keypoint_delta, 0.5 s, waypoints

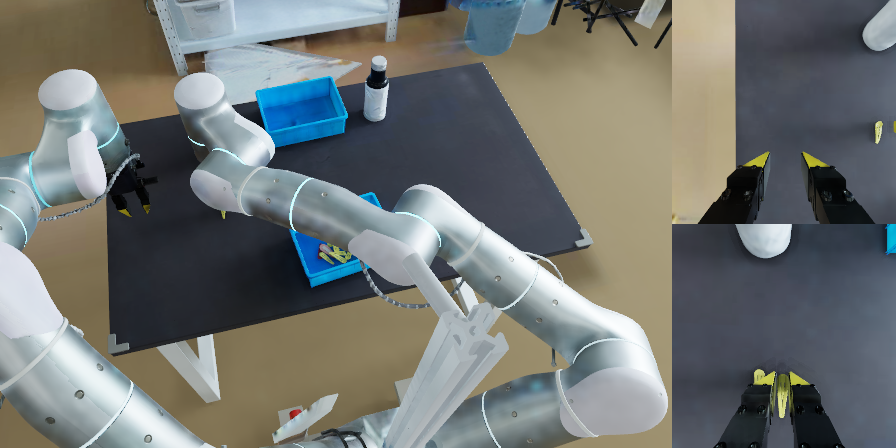R -264 1065 746, 1 100 0, 96 -1 27, 12. L -466 990 668, 0 100 -1, 97 0 25, 33. Camera 1091, 0 85 53, 100 0 0

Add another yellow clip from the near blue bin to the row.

R499511500485500497514500505 L500500500505500501496500499
